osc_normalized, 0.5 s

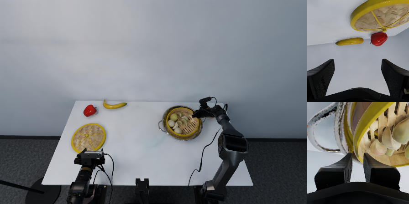R 474 -306 107, 52 27 -81, -39 92 5, 18. L 190 311 146, 89 9 -46, -3 99 12, 81. Camera -103 4 951, 62 -2 -78, 0 -100 2

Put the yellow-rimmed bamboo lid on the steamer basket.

[0.097, -0.570, 0.189, -0.037, 0.081, -0.594, 0.52, 0.474, 0.297, -0.159, -0.117, 0.199, 0.257, 0.01]
